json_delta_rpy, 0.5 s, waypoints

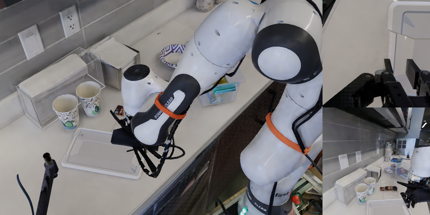R 354 203 57, 1 0 -100, 72 69 1, 25. Camera -254 536 1011, 56 -38 -74, -57 -82 -1

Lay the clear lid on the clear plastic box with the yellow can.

{"arm": {"position": {"x": -1.5, "y": -3.3, "z": -39.3}, "rotation": {"roll": 0.2, "pitch": 0.4, "yaw": -0.2}, "grip": 0.30}}
